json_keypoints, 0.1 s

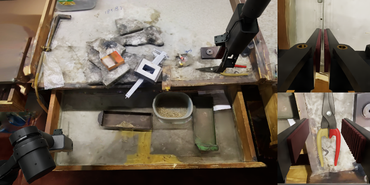R 656 -269 63, 6 0 -100, 100 -4 6, 47. L 365 288 -120, 11 13 -99, 17 -98 -11, 4. Camera 232 -34 656, 45 7 -89, 6 -100 -4
{"right": {"points": [648.7, -269.1, 183.2, 622.1, -268.1, 61.4, 689.3, -270.5, 65.4]}, "left": {"points": [351.5, 272.6, -1.4, 366.6, 276.5, -120.9, 362.6, 299.7, -118.4]}}

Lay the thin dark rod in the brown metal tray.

{"right": {"points": [648.7, -269.0, 183.4, 621.8, -268.0, 61.6, 689.9, -270.4, 65.6]}, "left": {"points": [351.1, 270.0, 9.6, 365.8, 274.5, -109.8, 362.3, 294.1, -107.9]}}
